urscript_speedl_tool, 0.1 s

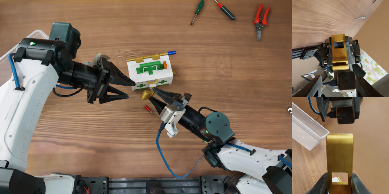R 25 591 196, -82 -4 57, 47 -62 63, 24. L -49 536 195, 85 52 -8, 47 -68 56, 37. Camera 786, 0 95 31, 100 0 0

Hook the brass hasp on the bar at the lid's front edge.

speedl(in_tool([-0.034, -0.019, 0.003, 0.00, -0.60, 0.36]), a=5) # right
rq_move(209) # right
speedl(in_tool([0.036, -0.076, -0.042, 0.29, 0.31, 0.44]), a=5) # left
rq_move(152) # left
